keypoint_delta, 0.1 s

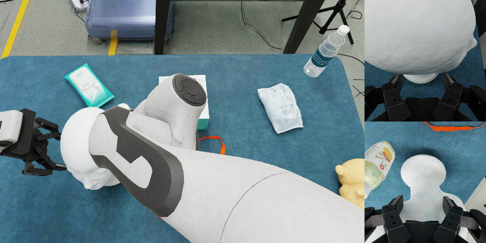R -159 661 219, -53 85 -3, 5 0 -100, 65. L -309 660 202, 53 85 3, 6 0 -100, 65. Camera 861, 0 91 40, 100 0 0

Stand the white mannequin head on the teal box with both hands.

R508492493499500505499501496 L522493494500498499502499499
